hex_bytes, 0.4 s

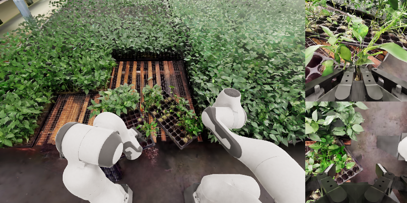R 360 808 432, 1 100 0, 1 0 -100, 85. L -32 1014 485, 65 50 57, 70 -11 -71, 4. Camera 1107, 0 79 62, 100 -1 0

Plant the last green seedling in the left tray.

8008008008008008000047957EF846800800800C58
